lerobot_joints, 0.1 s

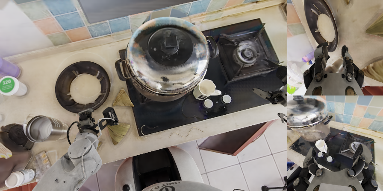R joints -111 -61 147 -118 -17 -45 55, 351 -441 251, 88 39 -28, 40 -91 -1, 120. L joints 66 -37 -41 -126 89 -19 -69, 402 228 76, 66 4 -75, -74 -10 -66, 40. Camera 248 24 863, 23 -6 -97, -24 -97 0
{"right_j1.pos": -110.9, "right_j2.pos": -61.1, "right_j3.pos": 146.8, "right_j4.pos": -118.3, "right_j5.pos": -16.8, "right_j6.pos": -44.7, "right_j7.pos": 54.8, "right_grip.pos": 100, "left_j1.pos": 65.7, "left_j2.pos": -37.0, "left_j3.pos": -40.6, "left_j4.pos": -125.9, "left_j5.pos": 89.2, "left_j6.pos": -18.6, "left_j7.pos": -69.4, "left_grip.pos": 34}

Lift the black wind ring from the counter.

{"right_j1.pos": -110.9, "right_j2.pos": -61.1, "right_j3.pos": 146.8, "right_j4.pos": -118.3, "right_j5.pos": -16.8, "right_j6.pos": -44.7, "right_j7.pos": 54.8, "right_grip.pos": 100, "left_j1.pos": 65.5, "left_j2.pos": -37.3, "left_j3.pos": -39.6, "left_j4.pos": -125.3, "left_j5.pos": 90.7, "left_j6.pos": -19.5, "left_j7.pos": -69.3, "left_grip.pos": 34}
